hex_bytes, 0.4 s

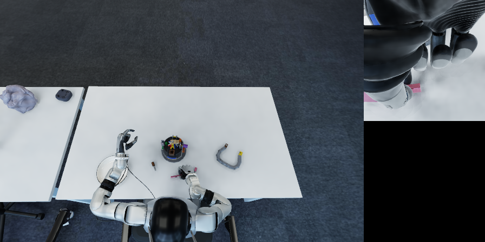R 9 1109 233, -65 73 -21, -19 11 98, 7, tips -42 82 125, -38 103 125, -32 75 77, -47 78 73, -57 81 60. L -219 843 377, 85 -3 52, -46 -52 72, 27, tips 13 77 131, 11 117 130, 14 81 76, 29 84 75, 42 84 66. Camera 1121, 2 88 48, 100 -2 0

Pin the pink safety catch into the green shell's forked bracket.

8307E07A981480C7EEC418077DA8187FF83B81A800800800800800800800800800800800800800800800A16800800800800800800800800800800800800800800800
